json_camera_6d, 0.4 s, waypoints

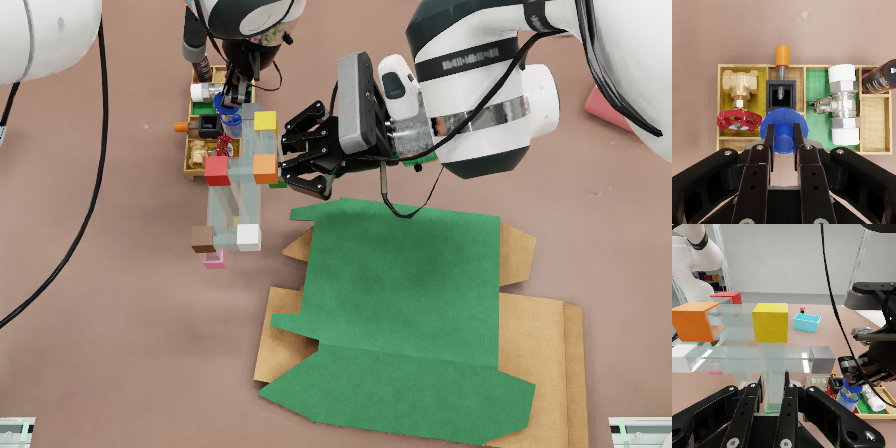R -91 -82 719, -93 16 33, -2 -92 39, 24. L -169 -200 859, -39 37 84, -4 -92 39, 17. Camera 834, 1 -40 -92
{"right": {"position": [-0.091, -0.082, 0.719], "rotation": [-0.367, -0.355, -0.860, -0.019, -0.921, 0.389], "gripper": 0.024}, "left": {"position": [-0.169, -0.200, 0.859], "rotation": [-0.918, -0.124, -0.375, -0.036, -0.919, 0.392], "gripper": 0.017}}

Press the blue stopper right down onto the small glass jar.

{"right": {"position": [-0.094, -0.084, 0.719], "rotation": [-0.363, -0.355, -0.861, -0.020, -0.921, 0.389], "gripper": 0.000}, "left": {"position": [-0.170, -0.201, 0.860], "rotation": [-0.919, -0.129, -0.372, -0.031, -0.918, 0.396], "gripper": 0.000}}
